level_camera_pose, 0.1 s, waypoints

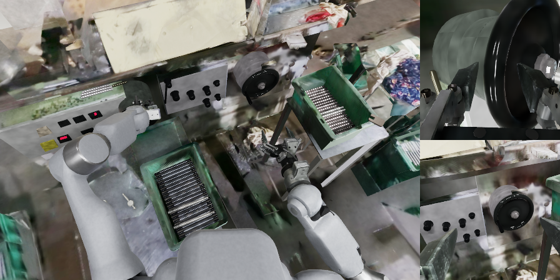R 233 917 505, -16 24 96, 99 0 17, 88. L -323 1113 728, -17 73 66, 10 68 -73, 43. Camera 1129, 0 89 45, 100 0 0
R558729376484524596599500517088 L419778432483573566510568427043

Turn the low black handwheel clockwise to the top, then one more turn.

L400781425482573566566559453044
